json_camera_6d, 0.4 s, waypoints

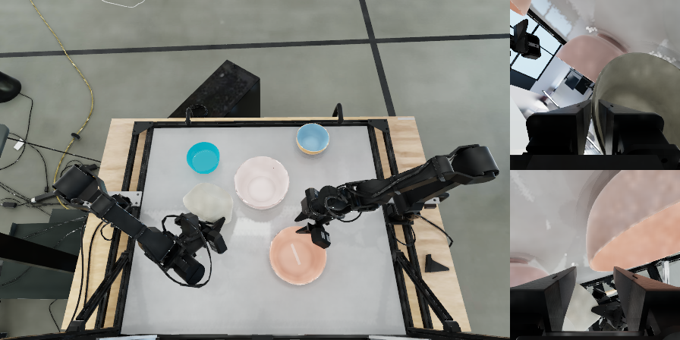R 137 174 947, -70 47 54, 0 75 -66, 37. L -103 153 926, 68 -50 53, -68 -16 72, 6. Camera 1016, -2 -42 -91
{"right": {"position": [0.137, 0.174, 0.947], "rotation": [0.713, 0.464, 0.526, -0.002, 0.751, -0.661], "gripper": 0.037}, "left": {"position": [-0.103, 0.153, 0.926], "rotation": [0.270, 0.851, 0.451, -0.679, -0.163, 0.716], "gripper": 0.006}}

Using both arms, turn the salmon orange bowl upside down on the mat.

{"right": {"position": [0.128, 0.191, 0.968], "rotation": [0.715, 0.472, 0.516, -0.011, 0.746, -0.666], "gripper": 0.038}, "left": {"position": [-0.104, 0.156, 0.939], "rotation": [0.283, 0.844, 0.455, -0.669, -0.166, 0.724], "gripper": 0.000}}
